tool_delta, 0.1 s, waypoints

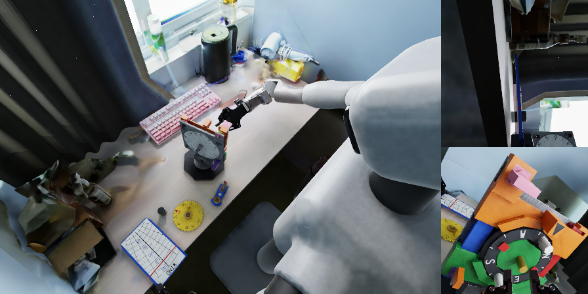R 4 655 482, -70 -2 -71, -59 -54 60, 18. L -175 781 -9, -59 0 81, 1 -100 1, 4. Camera 798, 0 85 52, 100 0 0

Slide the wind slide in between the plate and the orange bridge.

R501501500500500500499 L502569549485489556496
